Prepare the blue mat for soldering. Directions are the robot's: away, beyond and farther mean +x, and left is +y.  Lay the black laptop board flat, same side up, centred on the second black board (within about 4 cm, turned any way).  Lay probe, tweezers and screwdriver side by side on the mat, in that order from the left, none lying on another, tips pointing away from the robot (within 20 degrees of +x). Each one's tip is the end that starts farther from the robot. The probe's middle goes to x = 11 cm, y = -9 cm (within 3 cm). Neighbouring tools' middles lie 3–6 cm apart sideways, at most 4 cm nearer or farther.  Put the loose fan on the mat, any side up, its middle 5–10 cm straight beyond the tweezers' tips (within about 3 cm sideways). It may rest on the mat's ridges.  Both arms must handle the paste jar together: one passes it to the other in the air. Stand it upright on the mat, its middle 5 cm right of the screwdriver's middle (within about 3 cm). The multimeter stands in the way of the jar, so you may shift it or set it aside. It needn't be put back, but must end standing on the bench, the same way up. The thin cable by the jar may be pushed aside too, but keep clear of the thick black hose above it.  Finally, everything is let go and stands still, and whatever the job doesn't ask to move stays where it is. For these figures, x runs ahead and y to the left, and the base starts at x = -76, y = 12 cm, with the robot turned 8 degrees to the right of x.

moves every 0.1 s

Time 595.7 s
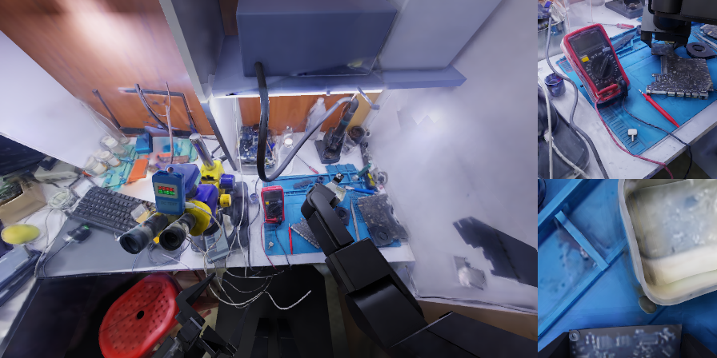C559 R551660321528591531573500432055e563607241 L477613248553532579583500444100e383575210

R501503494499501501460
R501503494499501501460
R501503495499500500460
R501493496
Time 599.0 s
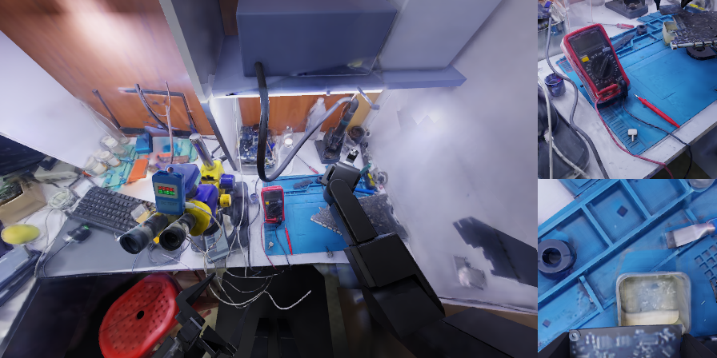C559 R561639329524591533586496449055e572605243 L477613248553532579583500444100e383575210

R524507506497493500490e501501491
R525509504497493500490e500501490
R526510501496492501490e500502489
R526511499496492501490e500502489
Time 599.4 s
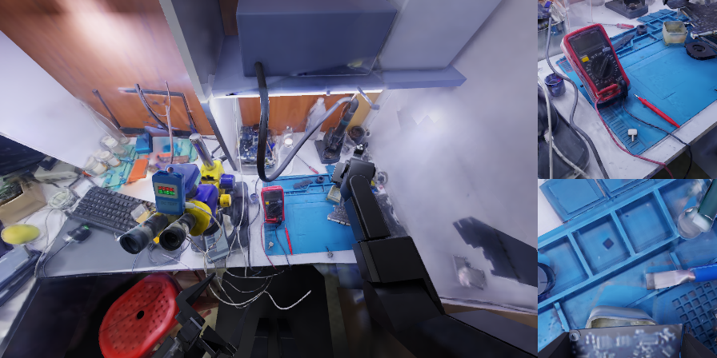C559 R570639333520591535593494463055e573605241 L477613248553532579583500444100e383575210

R525511498497492501490e499502489
R524511496497491502490e498502489
R524511494497492503490e498502488
R522511492498492503490e497502489
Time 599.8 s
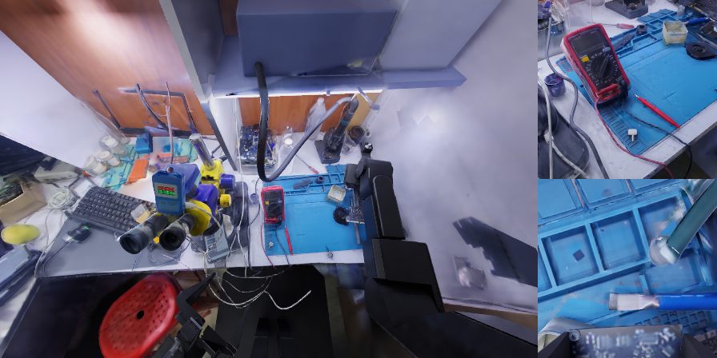C559 R579640334514592537597493479055e573606238 L477613248553532579583500444100e383575210

R519512490498491503490e497502489
R518512488498492503490e496502489
R516512487499493504490e496502490
R515511486499493504490e495502490
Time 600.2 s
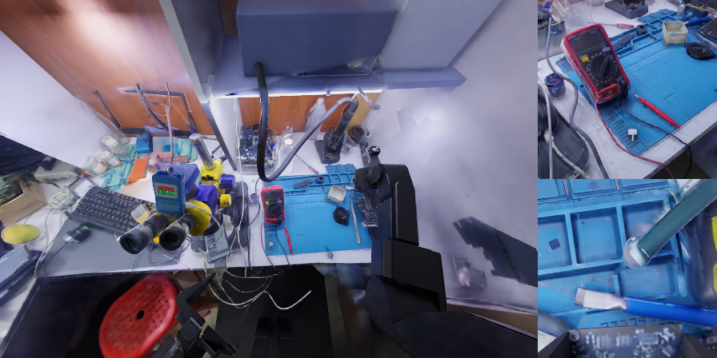C559 R586642332507592539600495494055e572606235 L477613248553532579583500444100e383575210

R512511485499493504490e495502491
R511510485499494504490e495501491
R509510485499495504490e495501492
R507509486499496503490e495501492
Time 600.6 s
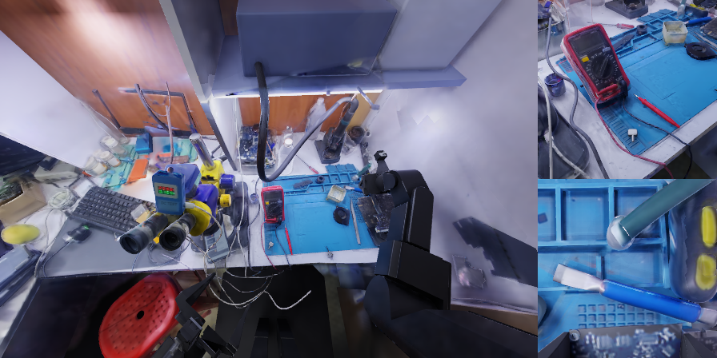C559 R591642328501591541600497506055e571607233 L477613248553532579583500444100e383575210

R505509486499496503490e495501493
R502509488500497503490e496501493
R502509489499499503490e496501494
R501508490498499503490e497500495
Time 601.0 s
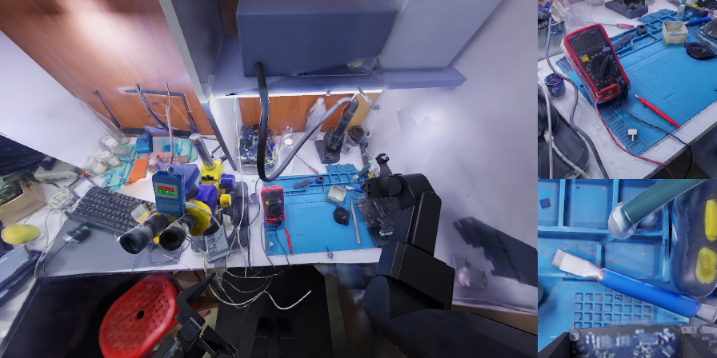C559 R591643326497591542599498512055e570607232 L477613248553532579583500444100e383575210

R502507492e499500496
R502506494
R502506494
R501506494
